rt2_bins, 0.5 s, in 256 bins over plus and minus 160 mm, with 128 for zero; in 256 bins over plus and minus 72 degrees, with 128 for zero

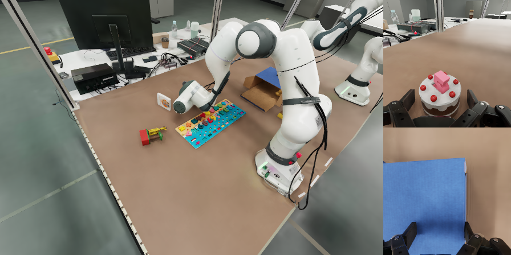R 366 -86 117, -1 22 -97, 4 -97 -22, 80. L 628 482 28, 48 -78 -39, -85 -53 1, 88. Camera -58 1153 752, 48 -46 -75, -63 -77 8

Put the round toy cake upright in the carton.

0 128 128 128 128 128 128 23 128 128 125 127 128 128 127
